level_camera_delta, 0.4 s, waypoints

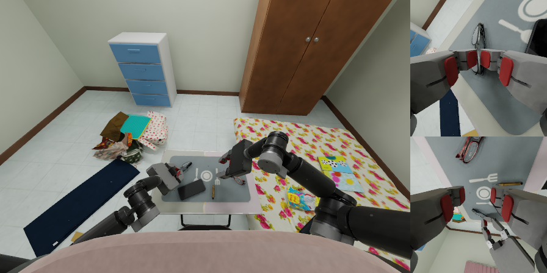R 87 719 377, -34 91 23, -24 15 -96, 69. L -162 800 402, 18 80 57, 62 36 -70, 10. Base. Camera 829, 0 76 65, 100 0 0

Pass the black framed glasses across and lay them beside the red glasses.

R500500500500500500501 L500469498500500500500
